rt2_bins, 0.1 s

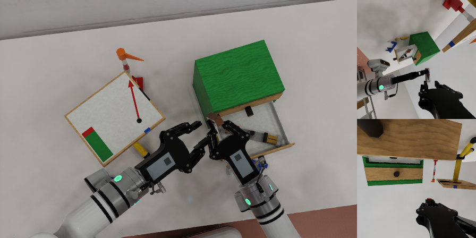R 336 -100 222, 92 32 21, -33 94 -2, 14. L 310 -58 264, 43 -88 -21, 84 30 46, 31. Camera 171 13 935, 25 -6 -97, -23 -97 0

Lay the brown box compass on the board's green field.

0 128 128 128 128 128 128 255 130 125 127 128 128 128 128
